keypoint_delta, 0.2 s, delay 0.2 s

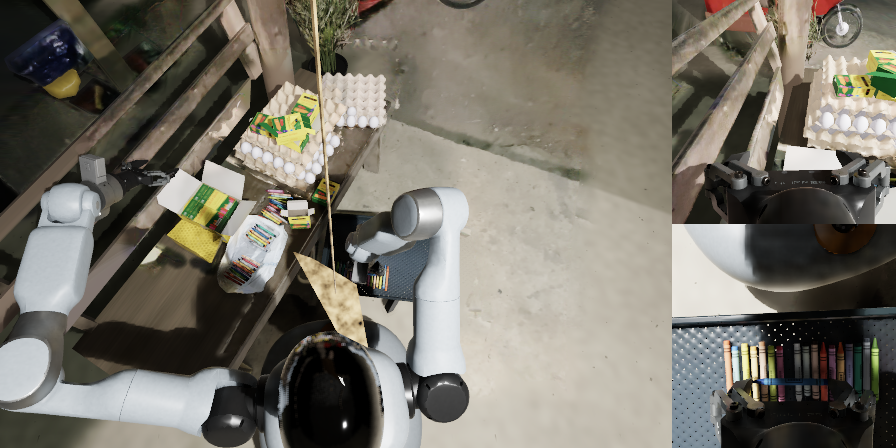R 85 1209 383, 9 99 4, -98 8 20, 88. L -520 835 599, 26 58 77, 95 -2 -30, 102. Camera 1156, -2 90 43, 100 2 0

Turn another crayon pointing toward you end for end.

R499499500475499585525500413
